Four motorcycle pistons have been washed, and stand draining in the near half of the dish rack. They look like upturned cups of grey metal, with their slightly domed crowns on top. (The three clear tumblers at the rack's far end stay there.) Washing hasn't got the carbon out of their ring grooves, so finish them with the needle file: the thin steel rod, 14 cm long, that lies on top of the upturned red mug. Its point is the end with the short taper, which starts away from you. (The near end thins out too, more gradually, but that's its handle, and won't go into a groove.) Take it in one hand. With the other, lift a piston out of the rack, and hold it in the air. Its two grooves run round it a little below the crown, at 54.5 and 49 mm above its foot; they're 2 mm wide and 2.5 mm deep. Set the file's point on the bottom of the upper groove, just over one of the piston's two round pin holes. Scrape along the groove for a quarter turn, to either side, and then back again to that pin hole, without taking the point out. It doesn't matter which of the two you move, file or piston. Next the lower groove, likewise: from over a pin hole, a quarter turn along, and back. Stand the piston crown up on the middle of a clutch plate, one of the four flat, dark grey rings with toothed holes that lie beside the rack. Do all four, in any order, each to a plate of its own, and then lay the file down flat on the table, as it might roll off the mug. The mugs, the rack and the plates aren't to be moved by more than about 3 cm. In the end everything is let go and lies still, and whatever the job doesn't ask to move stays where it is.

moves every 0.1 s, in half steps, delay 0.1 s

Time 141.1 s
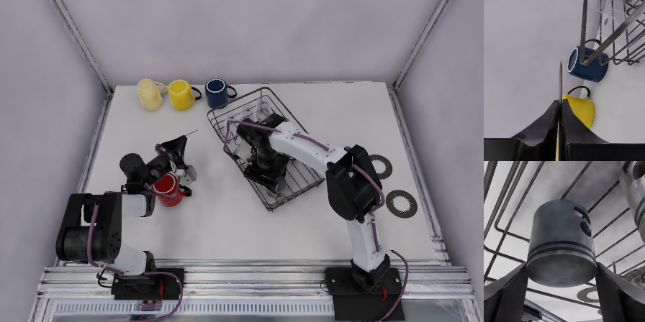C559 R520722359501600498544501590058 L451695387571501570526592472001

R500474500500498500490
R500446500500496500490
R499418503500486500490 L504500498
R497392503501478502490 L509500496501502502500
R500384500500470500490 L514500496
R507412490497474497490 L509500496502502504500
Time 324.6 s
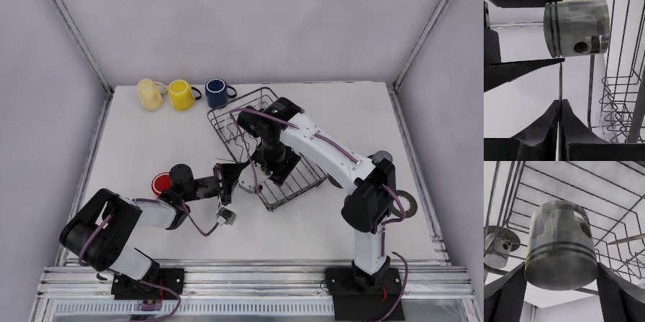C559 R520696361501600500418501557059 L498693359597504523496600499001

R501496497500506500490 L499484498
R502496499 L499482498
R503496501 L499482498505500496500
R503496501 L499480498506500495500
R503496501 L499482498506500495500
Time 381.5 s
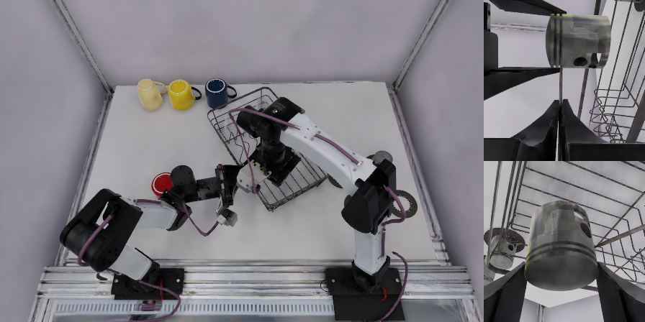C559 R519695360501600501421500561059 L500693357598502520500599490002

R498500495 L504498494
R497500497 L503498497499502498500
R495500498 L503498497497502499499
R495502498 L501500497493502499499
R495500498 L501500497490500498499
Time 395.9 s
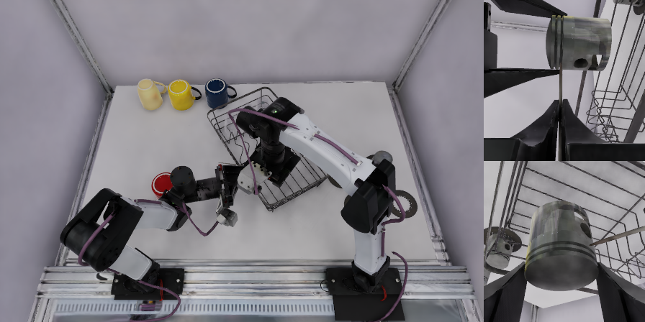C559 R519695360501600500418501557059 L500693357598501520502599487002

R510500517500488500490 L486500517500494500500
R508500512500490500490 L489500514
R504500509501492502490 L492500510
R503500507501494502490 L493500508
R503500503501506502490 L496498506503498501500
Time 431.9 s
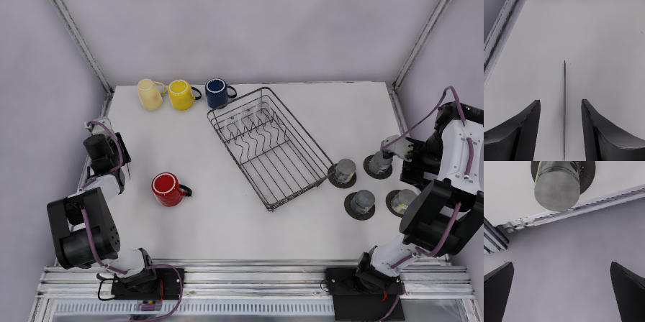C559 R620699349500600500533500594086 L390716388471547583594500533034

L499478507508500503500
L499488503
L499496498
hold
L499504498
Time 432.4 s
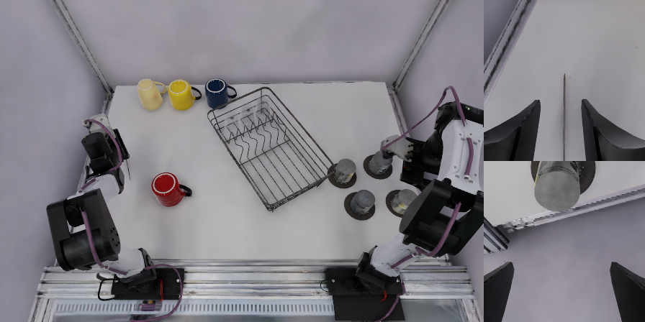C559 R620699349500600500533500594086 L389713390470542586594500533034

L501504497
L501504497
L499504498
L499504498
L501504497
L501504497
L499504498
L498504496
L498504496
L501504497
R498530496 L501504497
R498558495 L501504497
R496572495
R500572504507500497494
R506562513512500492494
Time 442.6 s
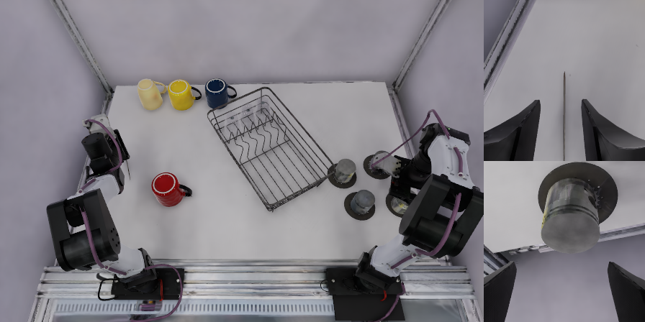C559 R618718346498600496533505594082 L389713390470543585594500533034

R504534514507500497500
R503530512507500497500
R501530508
R501528508
R501526508
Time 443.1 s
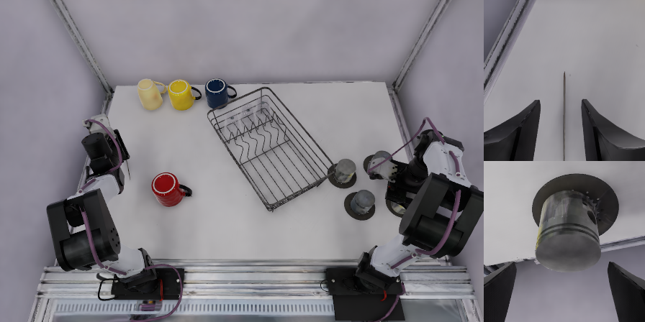C559 R618724346499600498533502594082 L389713390470543585594500533034

R501526508
R500528504
R499524503
R499520503
R499516503
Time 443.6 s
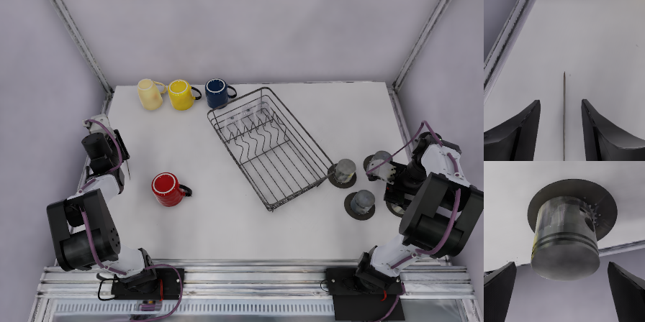C559 R619726347500600500533500594082 L389713390470543585594500533034

R498516501
R497516499
R497516499
R497514499
R498510501
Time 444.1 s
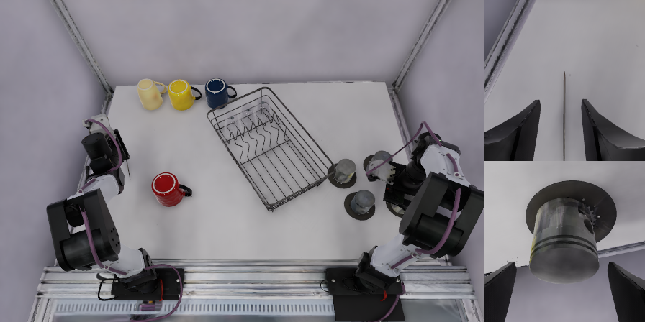C559 R619727347500600500533500594082 L389713390470543585594500533034

R499504503
R501500502
R500500500
hold
R500500500498502501460
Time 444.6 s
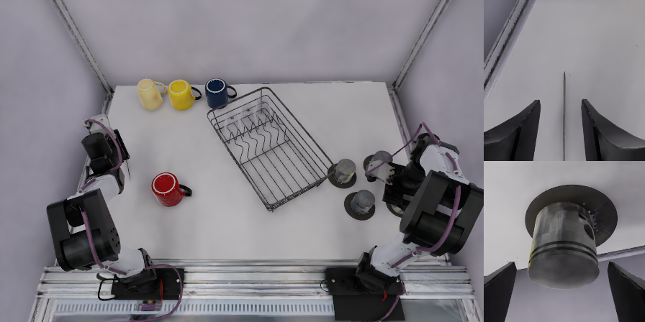C559 R618728347500600500533500595082 L389713390470543585594500533034

R500500500498502501460
R500500500498502501460
R499500498498500501460
R499500498498500501460
R499498498498500501460
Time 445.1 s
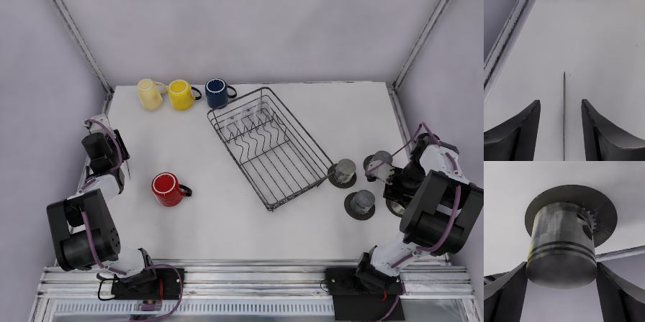C559 R619728347500600500533500594059 L389713390470543585594500533034

R499490498
R499480498
R503470501
R504460505
R510460513
R515464518505500498490
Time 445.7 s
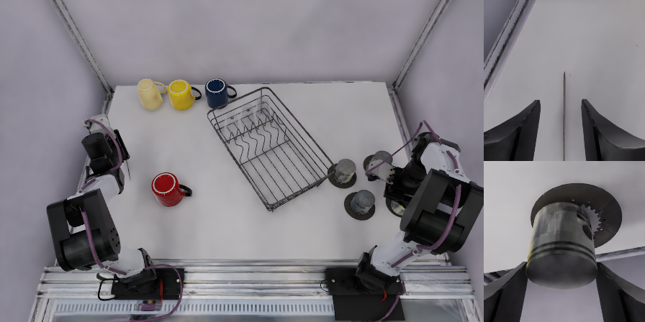C559 R618726347499600497533503594059 L389713390470543585594500533034

R510476513
R507484510
R506484508
R506484508505498498490
R506482508505500498490
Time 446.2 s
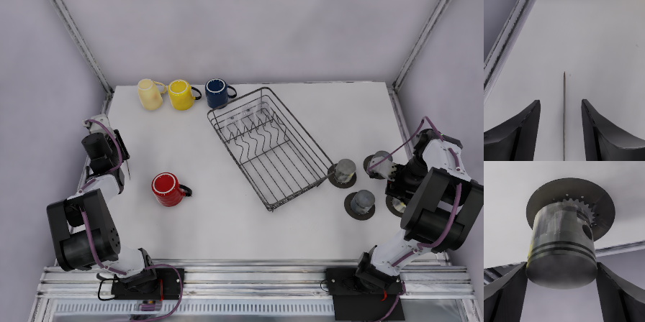C559 R619725348498600497533504594059 L389713390470543585594500533034

R506482508505498498490
R507482510505498498490
R506482508505498498490
R506486508505500498490
R503490503
R501492502
R501492502
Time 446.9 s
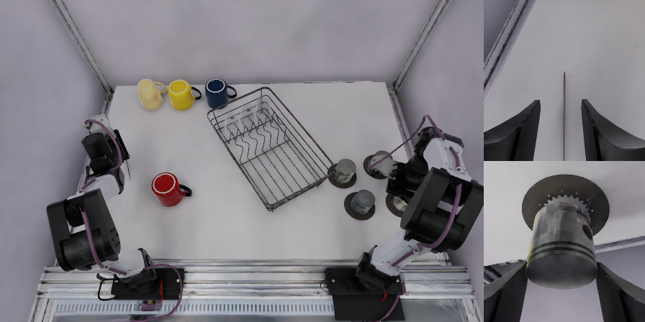C559 R619724349499600498533502594059 L389713390470543585594500533034

R501492502
R501494502
R501494502
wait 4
R503510503
R504516505
R506516504
R506520504
R504526505
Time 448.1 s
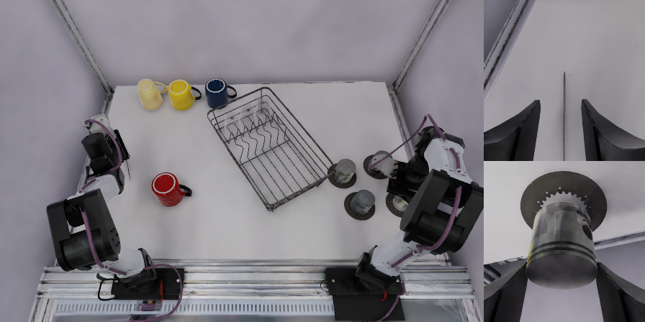C559 R620723349500600499533501594059 L389713390470543585594500533034

R503530503
R501534502
R499538498
R498542495495498502490
R496542491493498503490
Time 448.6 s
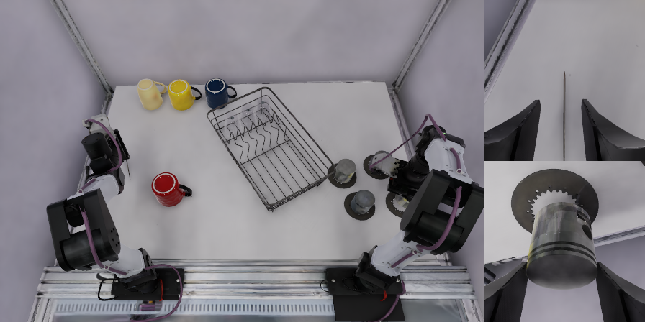C559 R621723350501600502533498594059 L389713390470543585594500533034

R495540489493498503490
R495536489493498503490
R495536489493500503490
R494534487491500504490
R494534487491500504490
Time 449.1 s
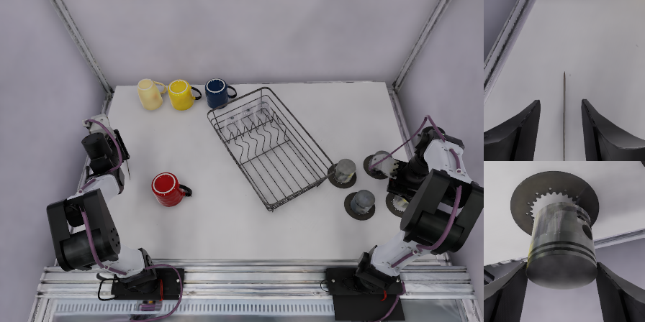C559 R621724350501600502533498594059 L389713390470543585594500533034

R495530489493500503490
R498518495
R499506498
hold
hold
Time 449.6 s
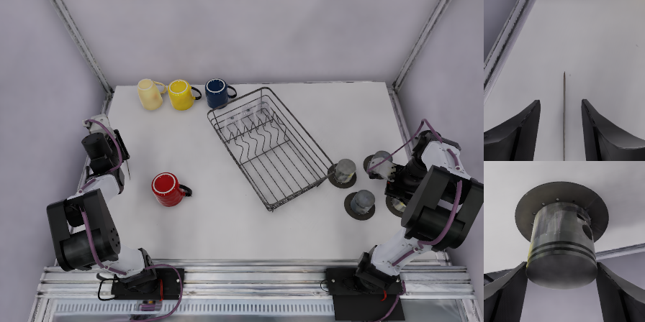C559 R620728349500600499533501594059 L389713390470543585594500533034

R499500498498500501518
R499500498498500501518
R499500498498500501517
hold
hold
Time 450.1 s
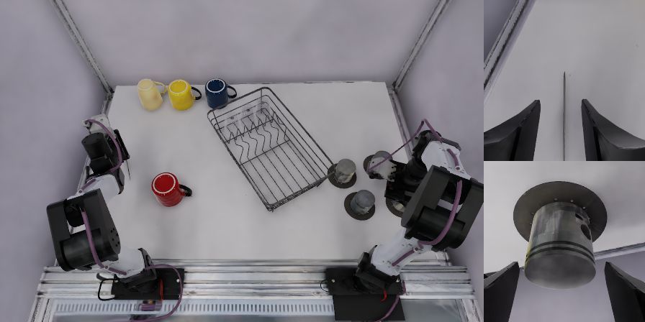C559 R620728349500600499533501594076 L389713390470543585594500533034

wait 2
R499466498
R500432500
R500400500500500500505
R502378504504500498505
R498372495502500499510
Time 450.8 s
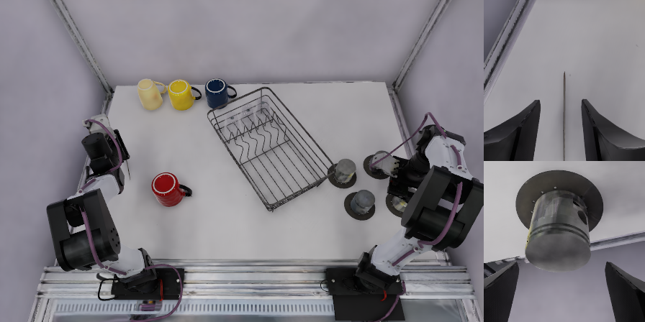C559 R621721351499600498533502594079 L389713390470543585594500533034

R493370485500500500506
R491402484500500500504
R489438481
R488468479
R491476484
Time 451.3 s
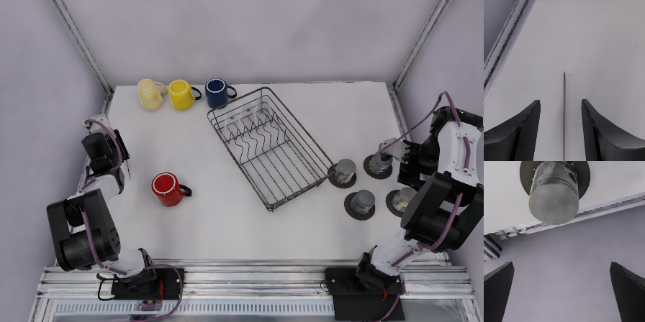C559 R621706351500600498533502594086 L389713390470543585594500533034

R495476494
R496476495
R499478498
R500480500
R502488504
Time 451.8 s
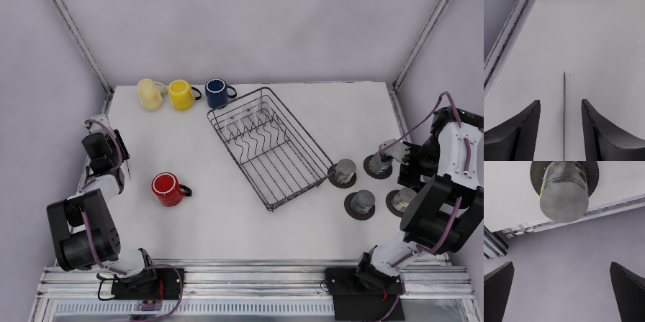C559 R620704349499600498533502594086 L389713390470543585594500533034

R502496504
hold
R501504502
R501504502
R501504502
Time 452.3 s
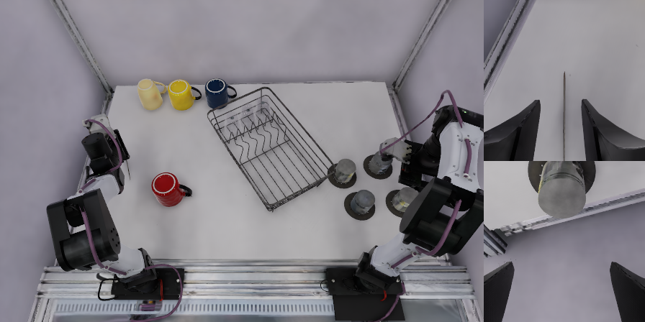C559 R620703349500600499533501594086 L389713390470543585594500533034

hold
hold
hold
R501504502
hold
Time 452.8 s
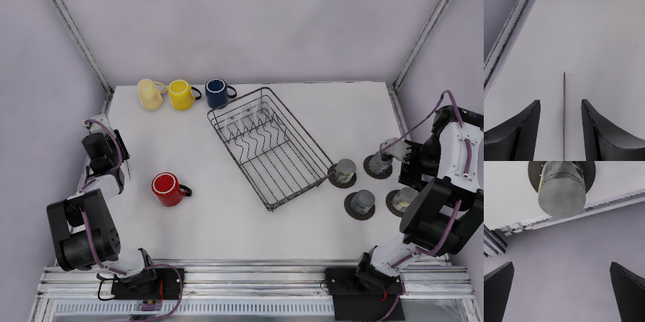C559 R620703349500600499533501594086 L389713390470543585594500533034

hold
hold
hold
hold
hold
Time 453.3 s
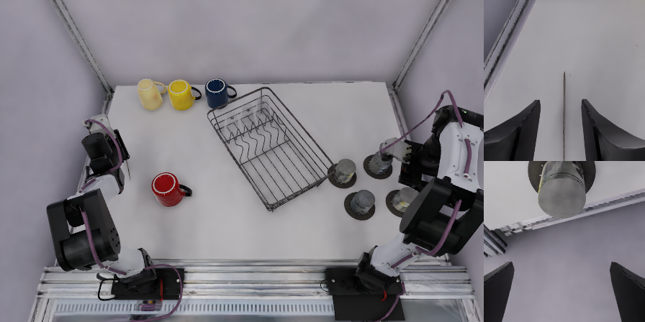C559 R620703349500600499533501594086 L389713390470543585594500533034

hold
hold
hold
hold
hold
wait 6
done
